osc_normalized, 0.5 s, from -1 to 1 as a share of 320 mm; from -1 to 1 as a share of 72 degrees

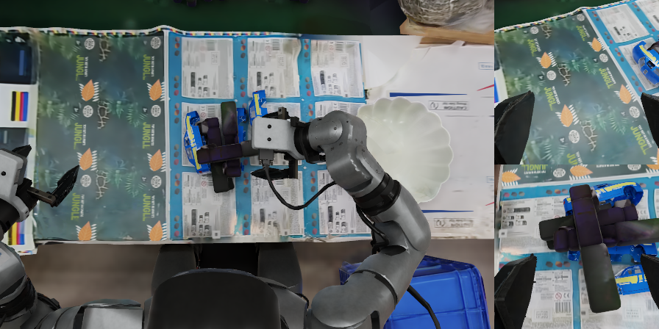R 258 -53 139, -3 66 -75, 100 -2 -5, 80. L 228 279 198, 73 -33 -60, -37 -93 6, 80. Camera 143 3 872, 12 -5 -99, 0 -100 5

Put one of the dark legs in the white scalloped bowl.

[0.012, -0.008, -0.053, -0.125, -0.023, 0.092, -1.00, 0.000, 0.000, 0.000, 0.000, 0.000, 0.000, -1.00]
